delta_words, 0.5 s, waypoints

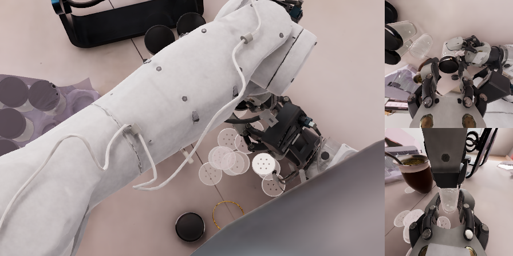R 70 931 189, -80 7 59, 59 -1 81, 42. L 71 865 185, 0 100 0, 85 0 -52, 45. Camera 978, 0 99 15, 100 0 0

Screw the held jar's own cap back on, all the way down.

R close 16 L left 1 down 7 ccw 16 close 15
